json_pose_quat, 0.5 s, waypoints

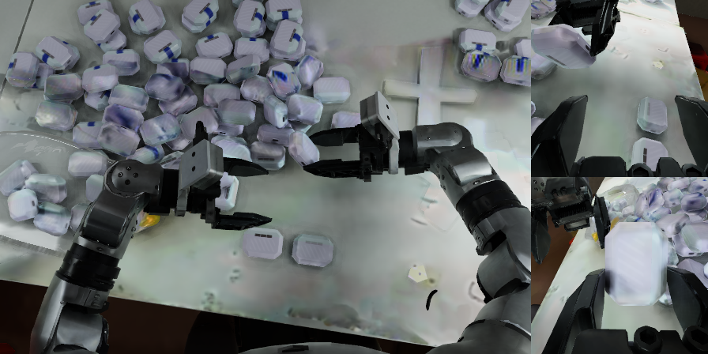R 298 -65 104, 9 97 -21, 92 -16 -35, 43. L 243 8 111, -8 -96 -28, -98 3 18, 63. Camera 83 15 732, 28 -2 -96, -8 -100 0
{"right": {"position": [0.298, -0.065, 0.104], "rotation": [0.499, -0.661, -0.412, -0.379], "gripper": 0.043}, "left": {"position": [0.243, 0.008, 0.111], "rotation": [0.480, 0.593, -0.534, 0.363], "gripper": 0.063}}

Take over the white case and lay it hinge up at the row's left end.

{"right": {"position": [0.284, -0.052, 0.127], "rotation": [0.581, -0.592, -0.340, -0.443], "gripper": 0.000}, "left": {"position": [0.259, 0.002, 0.134], "rotation": [0.569, 0.565, -0.433, 0.412], "gripper": 0.064}}
